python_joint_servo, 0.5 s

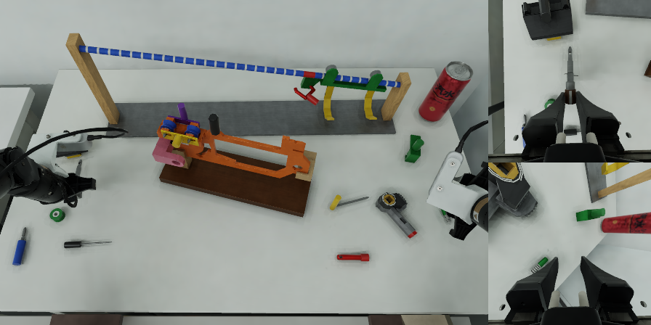R joints -29 90 -27 -62 -15 -33, 307 -414 52, 65 -12 -75, 69 -31 65, 36. L joints 11 91 -43 -8 31 12, 303 353 52, 30 3 -95, 8 -100 -1, 18. Camera -4 -7 705, 50 2 -87, 1 -100 -1
right.servo_j([-0.514, 1.570, -0.471, -1.086, -0.264, -0.574])
right.gripper.move(0.036)
left.servo_j([0.199, 1.582, -0.758, -0.144, 0.537, 0.217])
left.gripper.move(0.018)

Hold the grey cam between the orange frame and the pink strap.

right.servo_j([-0.844, 1.521, -0.271, -1.411, -0.773, -0.214])
right.gripper.move(0.035)
left.gripper.move(0.004)
